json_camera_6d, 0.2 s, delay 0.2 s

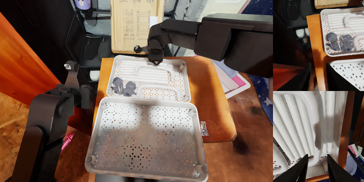R 108 -159 643, 19 36 91, 19 -93 33, 35. L -183 -6 452, 10 -26 96, 99 16 -6, 29. Base. Camera 558, 1 -50 -86
{"right": {"position": [0.108, -0.159, 0.643], "rotation": [-0.964, -0.108, 0.243, 0.186, -0.926, 0.330], "gripper": 0.035}, "left": {"position": [-0.183, -0.006, 0.452], "rotation": [0.133, -0.952, -0.275, 0.986, 0.156, -0.063], "gripper": 0.029}, "base": [0.000, 0.000, 0.000]}

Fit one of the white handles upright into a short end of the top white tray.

{"right": {"position": [0.112, -0.160, 0.643], "rotation": [-0.963, -0.112, 0.246, 0.191, -0.926, 0.326], "gripper": 0.036}, "left": {"position": [-0.183, -0.007, 0.452], "rotation": [0.132, -0.952, -0.276, 0.986, 0.156, -0.066], "gripper": 0.030}, "base": [0.000, 0.000, 0.000]}
